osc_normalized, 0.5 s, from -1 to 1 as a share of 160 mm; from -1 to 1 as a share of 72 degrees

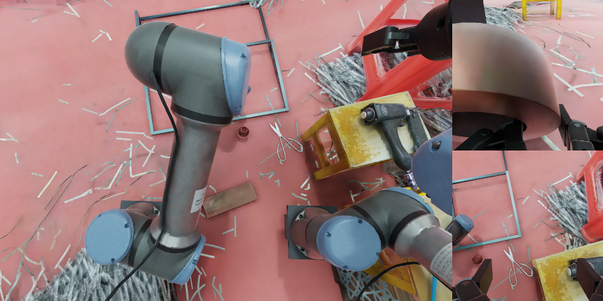R 373 -293 563, 44 0 -90, 1 -100 0, 82. L 324 175 69, -64 71 -29, 74 67 0, 36. Camera 77 5 945, 23 1 -97, 3 -100 0

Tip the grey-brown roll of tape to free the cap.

[-0.074, 0.496, -0.571, -0.001, 0.078, 0.005, -0.70, -0.031, 0.170, 0.134, -0.330, -0.292, -0.005, 0.99]
